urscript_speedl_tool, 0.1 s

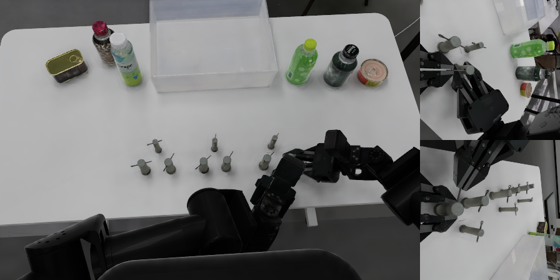R 200 817 272, -79 57 22, 26 0 97, 20. L 174 787 228, 38 64 67, 87 0 -49, 3. Camera 846, 0 93 38, 100 0 0

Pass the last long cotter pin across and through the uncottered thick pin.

speedl(in_tool([0.000, 0.000, 0.000, 0.00, 0.00, 0.00]), a=5) # right
rq_move(255) # right
speedl(in_tool([0.019, -0.003, 0.023, 0.00, 0.00, 0.00]), a=5) # left
rq_move(255) # left
